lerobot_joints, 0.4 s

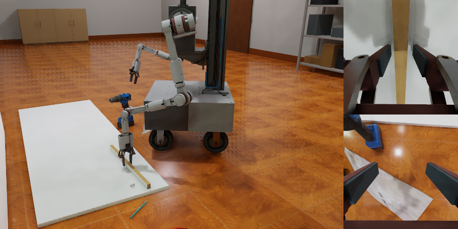R joints 110 -58 -88 -89 41 98 -36, 503 -466 319, 21 16 -97, 59 -81 -1, 78. L joints -76 -77 108 -88 -8 70 -144, 365 442 45, 0 0 -100, 81 59 0, 39. Torso joints 129. Base. Camera -38 2055 960, 7 -94 -34, -100 -8 0
{"right_j1.pos": 110.1, "right_j2.pos": -58.1, "right_j3.pos": -87.8, "right_j4.pos": -88.7, "right_j5.pos": 40.7, "right_j6.pos": 98.4, "right_j7.pos": -36.3, "right_grip.pos": 100, "left_j1.pos": -76.1, "left_j2.pos": -77.0, "left_j3.pos": 107.6, "left_j4.pos": -87.5, "left_j5.pos": -8.3, "left_j6.pos": 70.4, "left_j7.pos": -143.8, "left_grip.pos": 49, "t1.pos": 129.0, "forward.pos": 0.0, "left.pos": 0.0, "turn_left.pos": 0.0}

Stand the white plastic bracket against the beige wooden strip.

{"right_j1.pos": 110.1, "right_j2.pos": -58.1, "right_j3.pos": -87.8, "right_j4.pos": -88.7, "right_j5.pos": 40.7, "right_j6.pos": 98.4, "right_j7.pos": -36.3, "right_grip.pos": 100, "left_j1.pos": -75.2, "left_j2.pos": -76.6, "left_j3.pos": 107.4, "left_j4.pos": -92.1, "left_j5.pos": -8.3, "left_j6.pos": 73.9, "left_j7.pos": -143.8, "left_grip.pos": 51, "t1.pos": 129.0, "forward.pos": 0.0, "left.pos": 0.0, "turn_left.pos": 0.0}
